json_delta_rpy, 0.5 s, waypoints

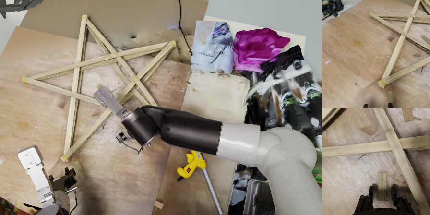R 480 12 24, 30 16 -94, 46 -89 0, 35. L 381 224 100, 61 10 -79, 17 -99 1, 40. Camera 169 -12 987, 35 -10 -93, -28 -96 0

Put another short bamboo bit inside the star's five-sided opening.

{"right": {"position": {"x": 1.1, "y": -0.5, "z": -12.7}, "rotation": {"roll": -0.2, "pitch": -0.1, "yaw": 0.1}}, "left": {"position": {"x": -0.1, "y": -0.1, "z": -0.2}, "rotation": {"roll": 0.0, "pitch": 0.1, "yaw": 0.0}}}
